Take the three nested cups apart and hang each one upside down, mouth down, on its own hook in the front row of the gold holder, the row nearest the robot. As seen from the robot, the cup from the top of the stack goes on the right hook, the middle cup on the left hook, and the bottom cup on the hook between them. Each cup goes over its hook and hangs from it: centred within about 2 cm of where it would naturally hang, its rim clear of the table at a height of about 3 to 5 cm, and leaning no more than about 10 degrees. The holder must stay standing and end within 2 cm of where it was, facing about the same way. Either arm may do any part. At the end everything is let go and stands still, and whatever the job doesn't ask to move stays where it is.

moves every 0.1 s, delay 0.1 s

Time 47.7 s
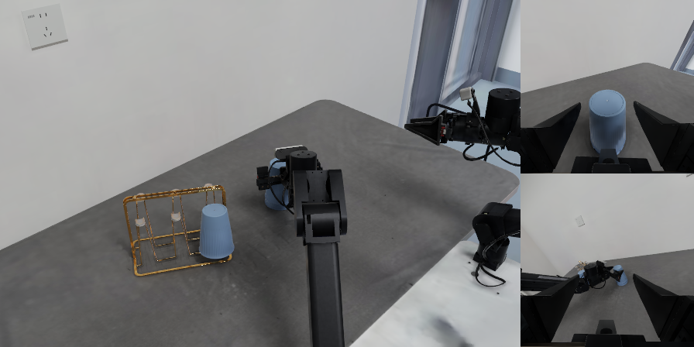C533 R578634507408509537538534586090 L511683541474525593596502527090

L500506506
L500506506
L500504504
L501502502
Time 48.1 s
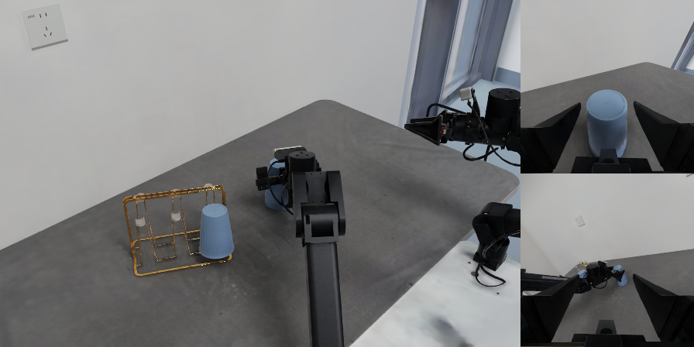C533 R578634507408509537538534586090 L510685544474525593596501527090

hold
hold
hold
hold
hold
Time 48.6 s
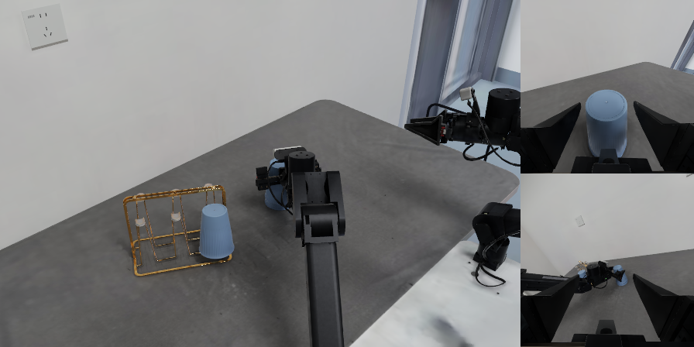C533 R578634507408509537538534586090 L510686544474525593597501526090

hold
hold
L500500500500500500460
L500500500500500500460
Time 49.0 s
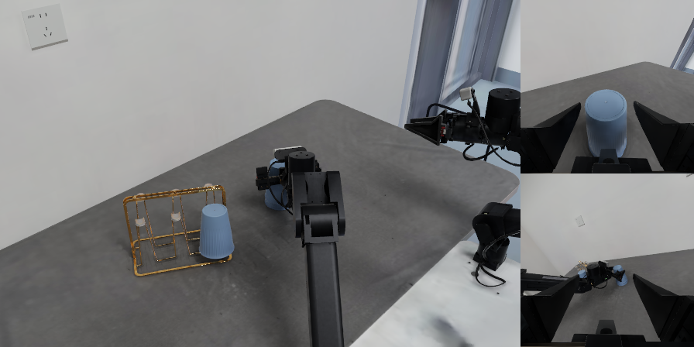C533 R578634507408509537538534586090 L510686544475525593597502526090

L500500500500500500460
L500500500500500500460
L500500500500500500460
L500500500500500500460
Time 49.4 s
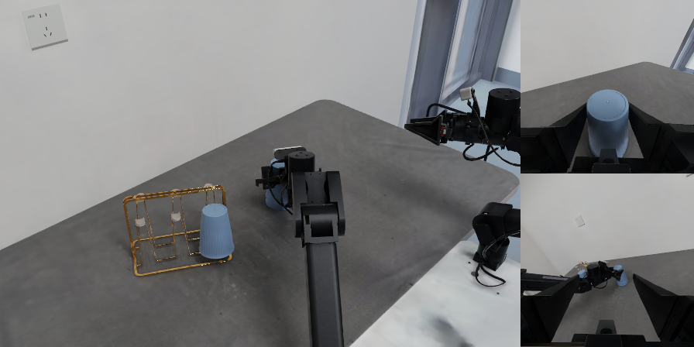C533 R578634507408509537538534586090 L510686544475525593597502526063

L500490500
L500480500
L500463500
L500446500
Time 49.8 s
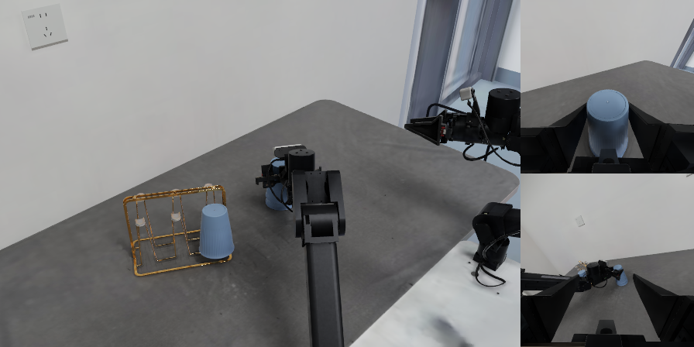C533 R578634507408509537538534586090 L510683544475527593597502526063

L499436500
L498436499
L490442491500498500490
L483448484
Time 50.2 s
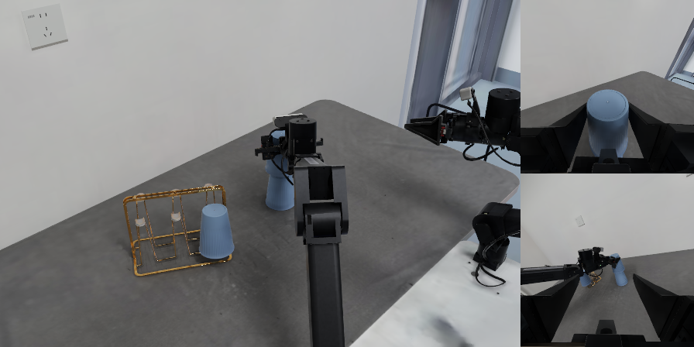C533 R578634507408509537538534586090 L510661544475525593597502526063

L475461479500496500490
L473471477501496500490
L474478477500497500490
L484485485
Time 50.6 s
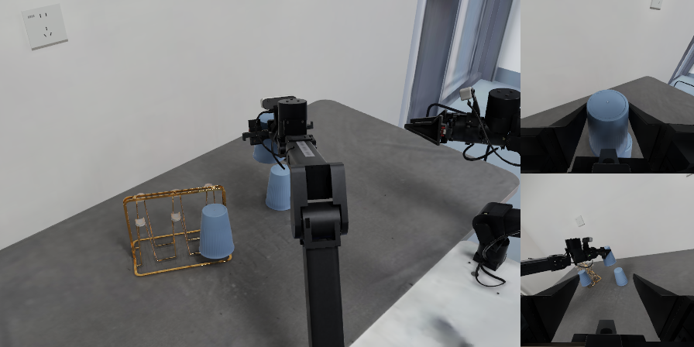C533 R578634507408509537538534586090 L502649538471526592595502530063

L482486484501498500490
L478488479
L474485475502498500490
L479484483503497500490
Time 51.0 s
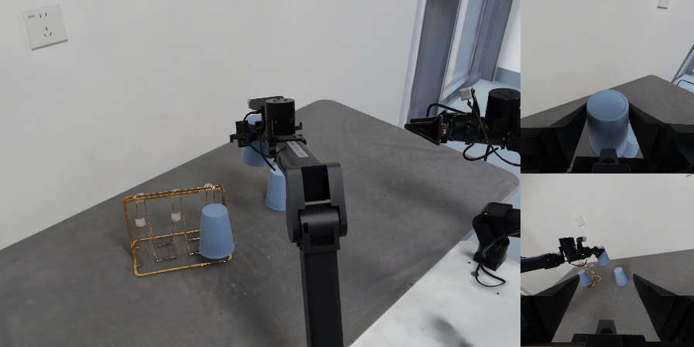C533 R578634507408509537538534586090 L493646530469528591595502532063

L481487484503497500490
L479490480502498500490
L471488475502497500490
L478486482503497501490
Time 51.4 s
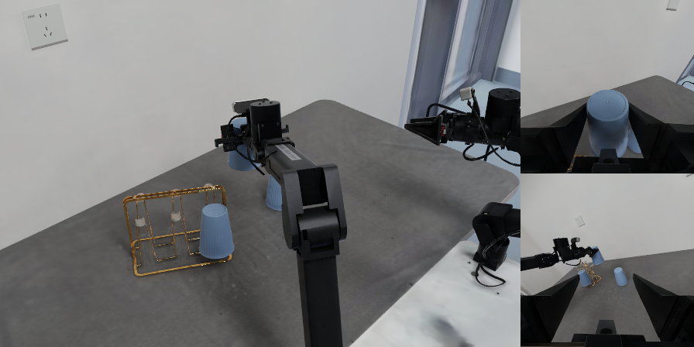C533 R578634507408509537538534586090 L484645523466528590594501535063

L481489483503498501490
L480492480502498501490
L471491475502496501490
L479489482503497501490
